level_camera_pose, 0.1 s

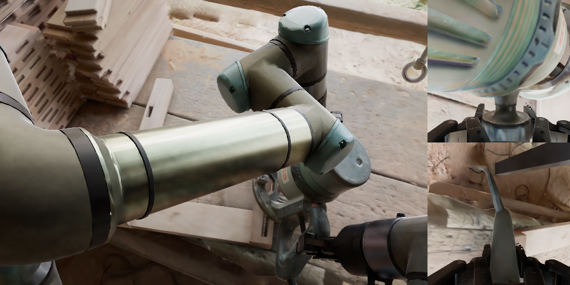R 129 629 140, -41 89 20, -89 -44 11, 35. L 164 648 382, 17 98 -12, -97 18 16, 53. Camera 768, -7 85 52, 100 8 0
R532657285459589520411456511035 L541662346517598488403518516053

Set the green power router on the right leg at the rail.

R530654285467592520408464514000 L541659345524596485405526518012
